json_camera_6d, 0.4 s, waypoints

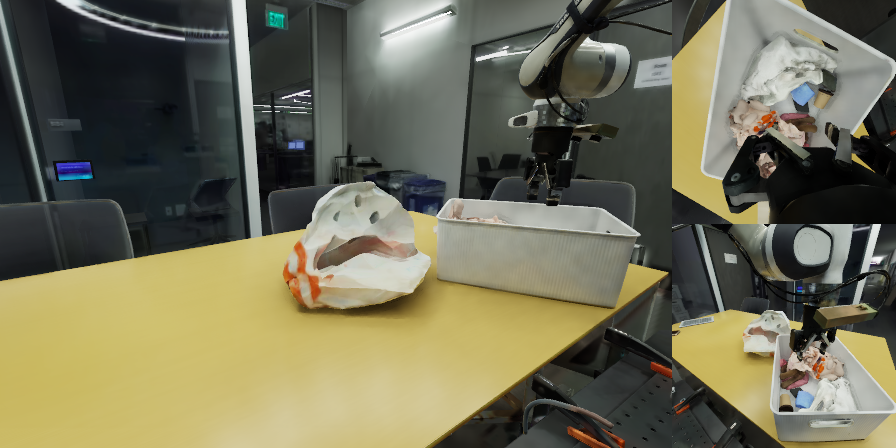R 481 -50 771, -2 97 23, -6 23 -97, 78. Camera 341, -1 -97 -25
{"arm": {"position": [0.481, -0.050, 0.771], "rotation": [0.998, 0.031, -0.052, -0.058, 0.231, -0.971], "gripper": 0.078}}

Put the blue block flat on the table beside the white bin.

{"arm": {"position": [0.503, 0.000, 0.750], "rotation": [0.930, -0.100, 0.354, 0.368, 0.230, -0.901], "gripper": 0.078}}
